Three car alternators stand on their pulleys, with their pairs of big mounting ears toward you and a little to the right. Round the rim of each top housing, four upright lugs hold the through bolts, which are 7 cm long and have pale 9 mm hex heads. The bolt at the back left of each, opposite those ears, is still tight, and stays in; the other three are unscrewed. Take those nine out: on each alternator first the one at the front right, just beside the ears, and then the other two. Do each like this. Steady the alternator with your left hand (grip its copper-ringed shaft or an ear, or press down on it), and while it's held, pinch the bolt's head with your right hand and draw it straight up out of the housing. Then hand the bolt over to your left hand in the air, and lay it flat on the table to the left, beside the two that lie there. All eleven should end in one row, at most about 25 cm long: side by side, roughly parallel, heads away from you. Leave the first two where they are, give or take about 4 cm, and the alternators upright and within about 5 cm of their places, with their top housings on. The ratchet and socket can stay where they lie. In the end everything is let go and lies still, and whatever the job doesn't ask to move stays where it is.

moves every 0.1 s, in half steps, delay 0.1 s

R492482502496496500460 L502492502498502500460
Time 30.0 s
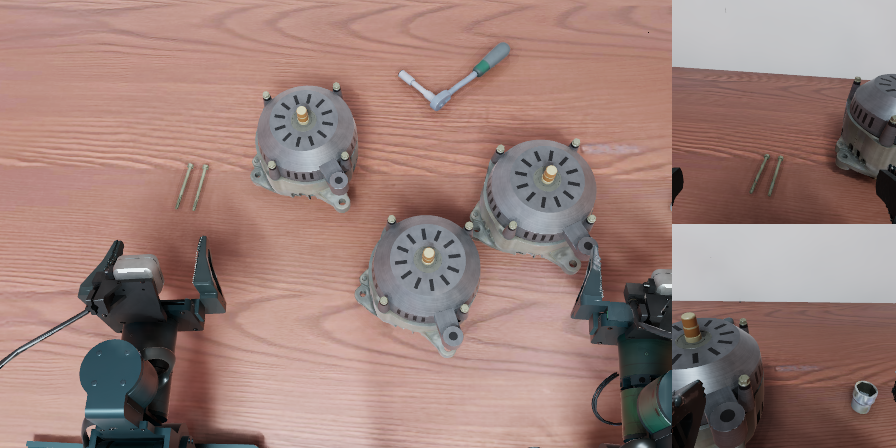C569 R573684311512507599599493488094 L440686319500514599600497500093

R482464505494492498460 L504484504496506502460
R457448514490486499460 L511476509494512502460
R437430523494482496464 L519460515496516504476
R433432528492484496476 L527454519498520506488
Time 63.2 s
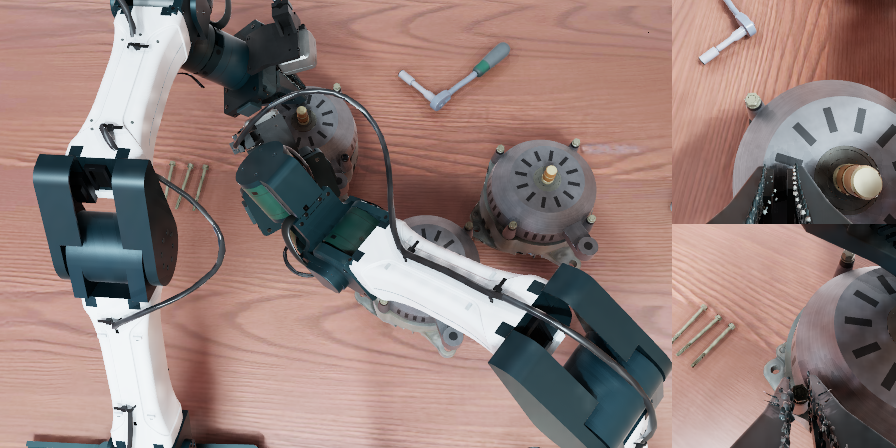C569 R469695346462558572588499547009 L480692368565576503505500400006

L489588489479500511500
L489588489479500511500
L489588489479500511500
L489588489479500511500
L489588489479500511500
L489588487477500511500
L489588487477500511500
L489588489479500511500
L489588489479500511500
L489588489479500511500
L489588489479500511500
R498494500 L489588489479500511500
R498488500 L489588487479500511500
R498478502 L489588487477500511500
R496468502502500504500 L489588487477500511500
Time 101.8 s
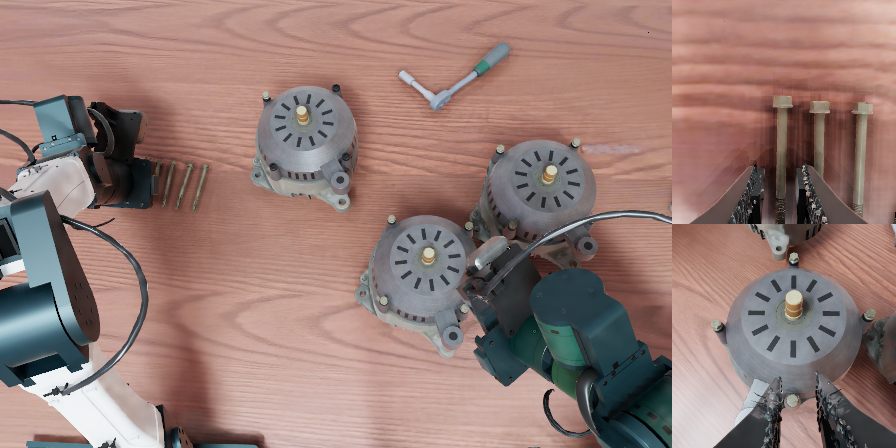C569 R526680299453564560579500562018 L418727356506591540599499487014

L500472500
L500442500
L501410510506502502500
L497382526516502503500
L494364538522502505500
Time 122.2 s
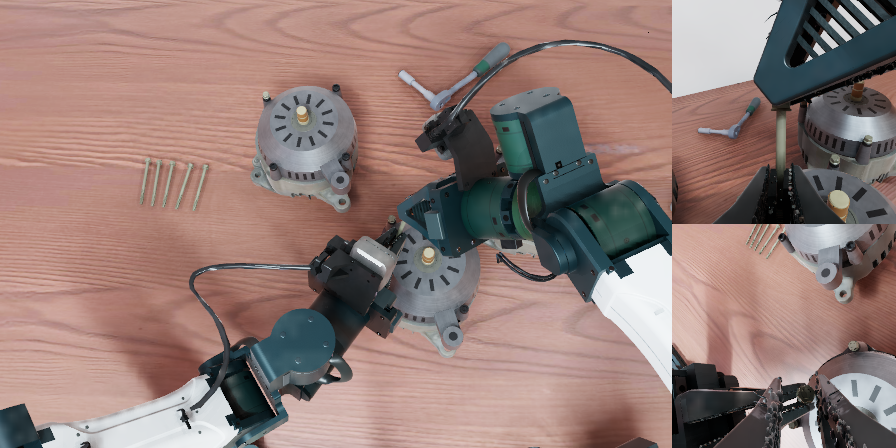C569 R510670319432567530571550550017 L509680316559513580581501441003

R506492500502504498500 L441504481490494505498
R506490498504506498500 L417506492486492503498
R508490498506510494500 L408518509482488503498
R512490497508514494500 L409530519476490505498
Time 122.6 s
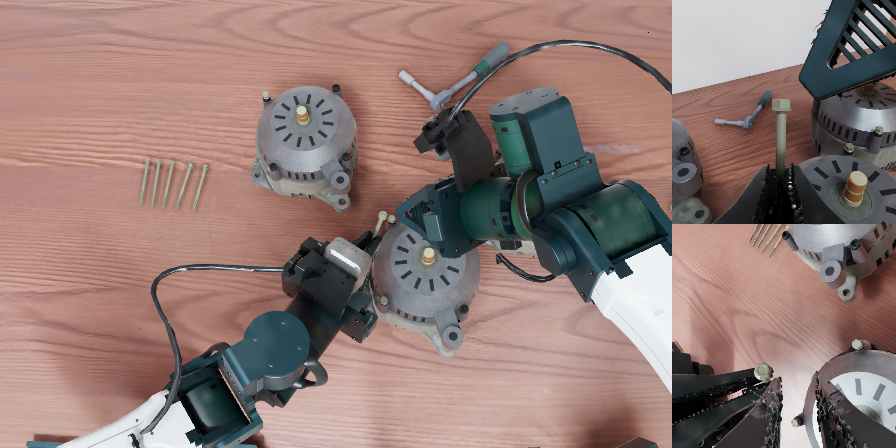C569 R509670319432567530571550550018 L500677316555518581583501444003

R512488497508514494500 L438534509480496505498
R512492495508518492500 L447526511480500501498
R510498493507522490500 L443528517478500503498
R510500491509524489500 L431522526476498505498
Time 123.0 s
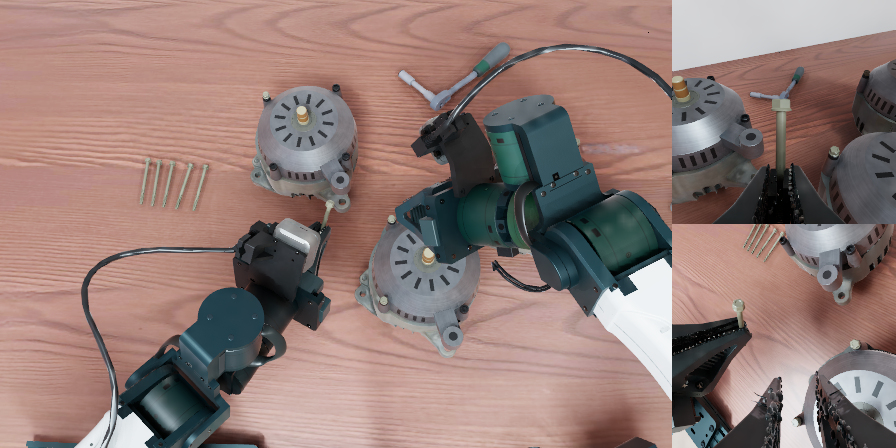C569 R509668318435568534574546550018 L486681320548529583587499450003

R514504495507524490500 L457504516486502501498
R516514495505526488500 L463498518488506501498
R516524493505528486500 L453508523484504505498
R514524491509530485500 L439508529482500507498
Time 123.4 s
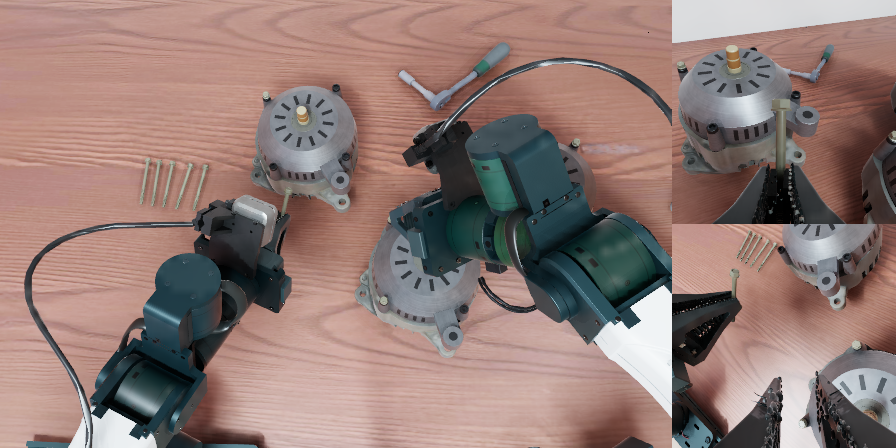C569 R508666316440568542578540548018 L474683325543538582590495456003

R518520497507530488500 L459510520484506507498
R520520499507532488500 L461512522484506507498
R520524497509534485500 L453514527484504507498
R518524493511534485500 L440518533480500509498
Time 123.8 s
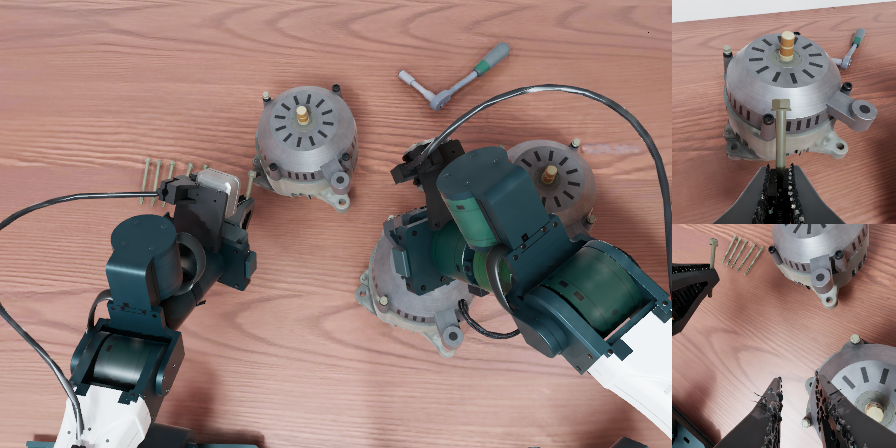C569 R506667313447569549584534543018 L464684330538547580592493460003

R522520499509530487500 L455514522486504507498
R524520503511532487500 L455512524486504507498
R522522501511534487500 L449516527484502507498
R520524495513534485500 L438518535480498509498
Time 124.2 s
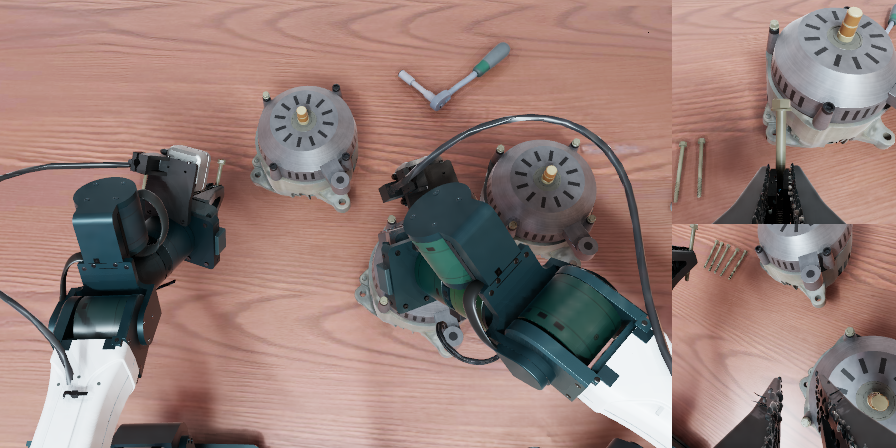C569 R505668311456570556589527537018 L454688336533557575593492465003

R524520501511532489500 L453516525484500509498
R524522503513534487500 L451518525484500509498
R524526501513534487500 L443522527482498509498
R520530497513536485500 L432530534479496511498
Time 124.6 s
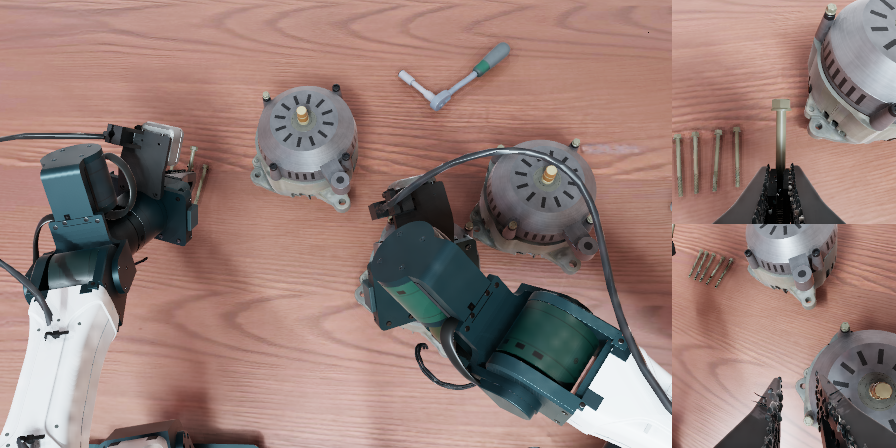C569 R504669309463568563592521532018 L446691341529565570595492468003

R524532503511532485500 L449526525484498509498
R526534503511534483500 L447528523484496509498
R526532501513534483500 L441536523481494511498
R520534497515534483500 L427544528475490513498
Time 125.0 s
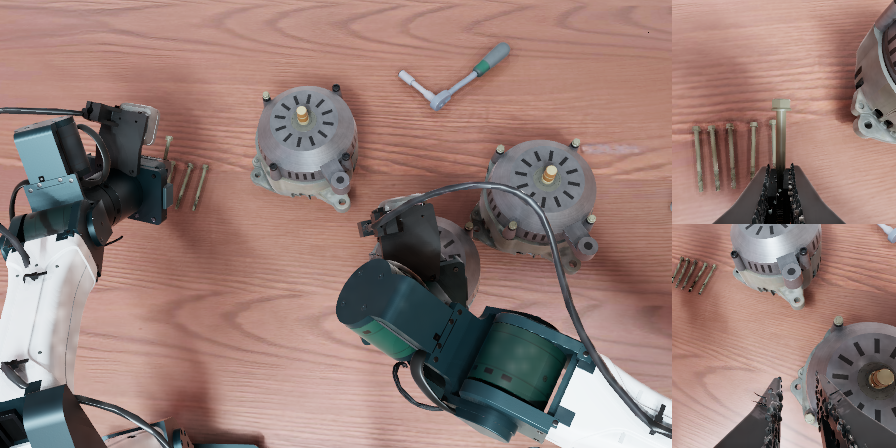C569 R503670307472567569596515524018 L437694347525573564596492472003

R522524503515530489500 L441540519479492511498
R522522505515530489500 L443544517481492513498
R524524503517530489500 L441552517479492513498
R518528499517530487500 L433564518475490513498
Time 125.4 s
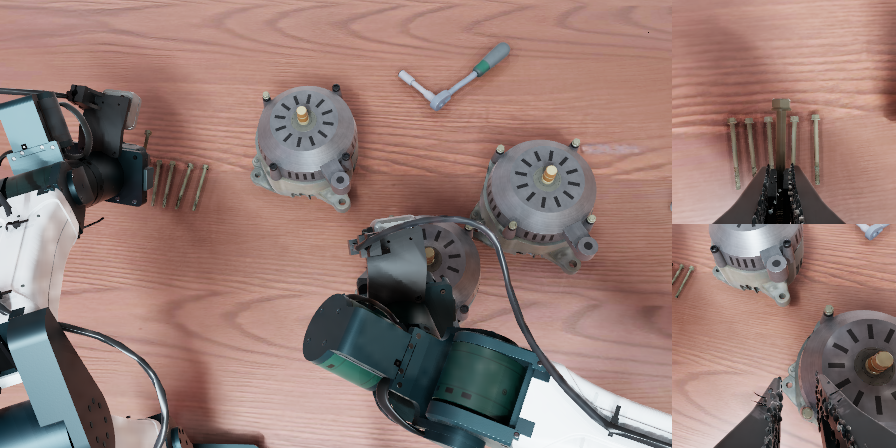C569 R502675304484565574599507515018 L427701353518581556597494478003

R518518503516528491500 L444556509477492511498
R520516505516526493500 L454562504481492511498
R516508507518524497500 L460566504483492511498
R512506505518520499500 L460572504482492509498
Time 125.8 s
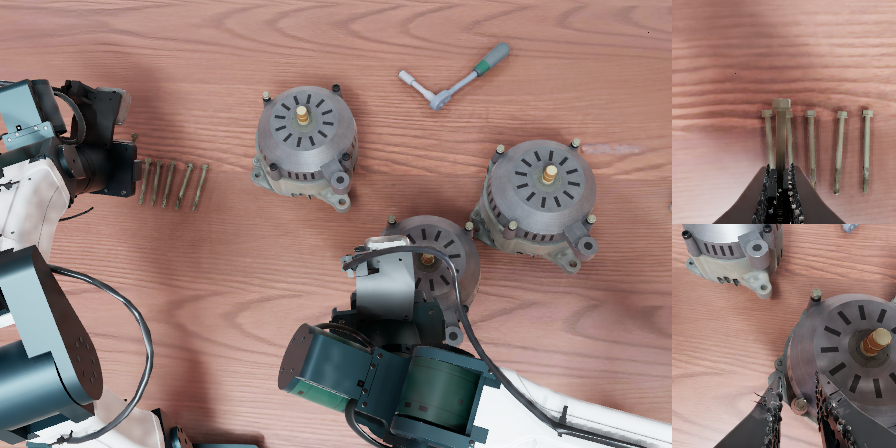C569 R502680303495564577600500507018 L419710356512587548598496482003

R512506505516518497500 L462564502484494509498
R514502507514516497500 L468542500490494507498
R515502509514514497500 L476534499494496506498
R513498509514512499500 L482532499496498506498
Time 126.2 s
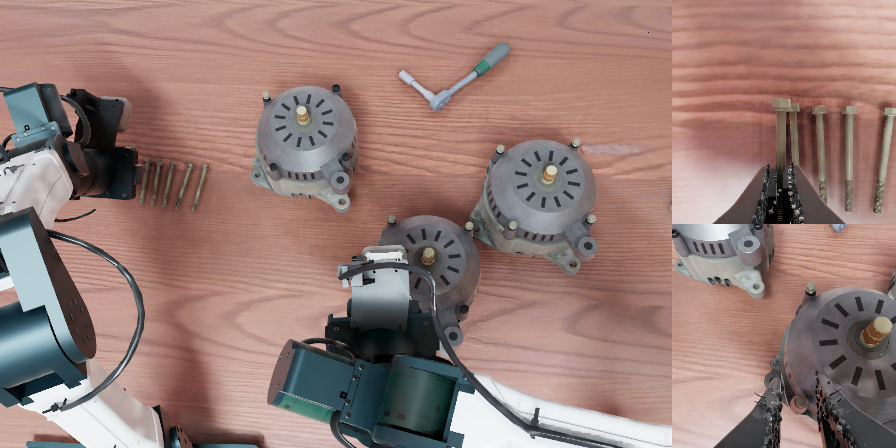C569 R502682302499562578600498503018 L416719357509590543599497485003

R512498507512510499500 L486536495494498504498
R512498507512510499500 L489538491492498502498
R514500507510508497500 L489536489492498502498
R514500507510508497500 L489536487492498502498
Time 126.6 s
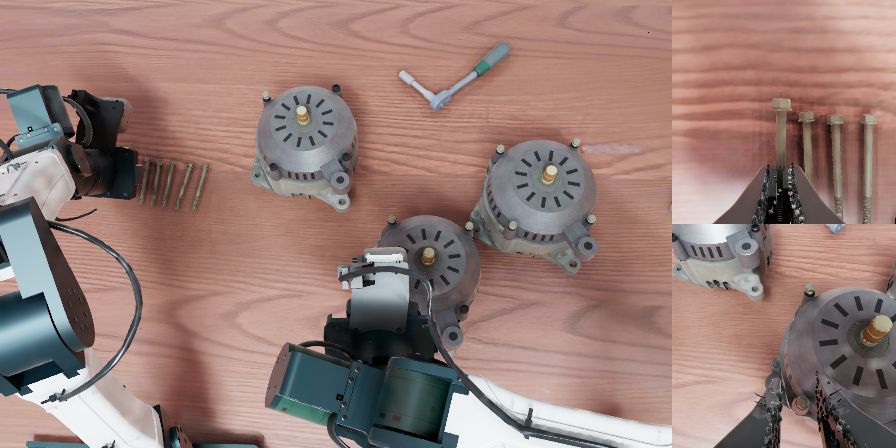C569 R502682302500561579600499500018 L414721358508590543599498486003

R514502507510508497500 L491534486494498502498
R514502507510508497500 L491536484492498502498
R514502507512508495500 L493534480492498500498
R514502507510508495500 L495532478490498501498
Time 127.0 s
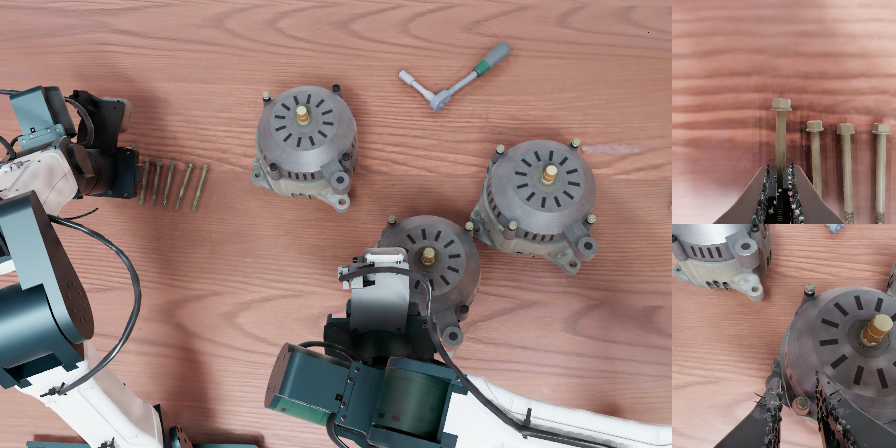C569 R502682302500561579600499500018 L414724360507590544599499486003

R514502507510508495500 L495528478492498500498
R514502505508506498500 L495526478492498500498
R512504503506504496500 L497526476492498500498
R508506502 L497526476490498501498
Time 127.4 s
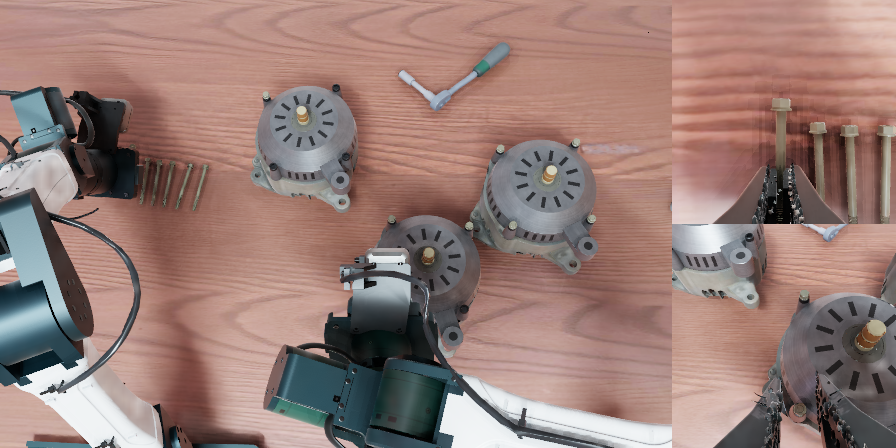C569 R503682303503558581600499497018 L413724360507590544599499486003

R504502500 L497524478490500501498
R502504500 L499518484494500500498
R502504498 L501510488
L502504492
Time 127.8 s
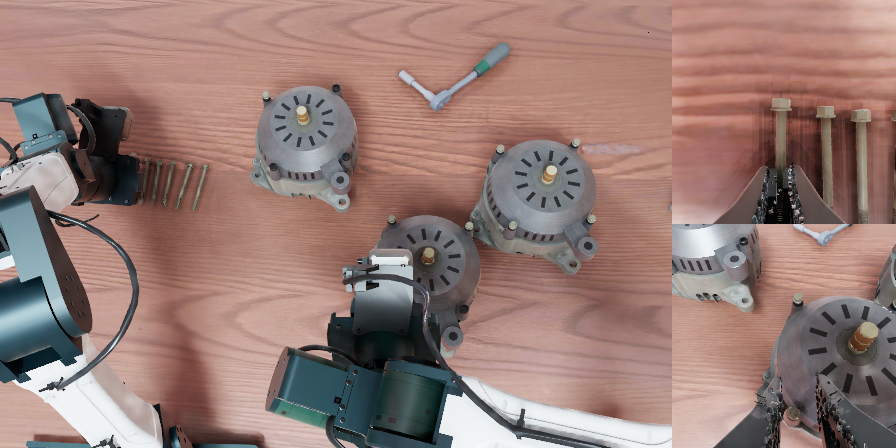C569 R504682303504557582600498496018 L413727358506591541599499486003

hold
hold
hold
L500498500500500500514
L500498500500500500513
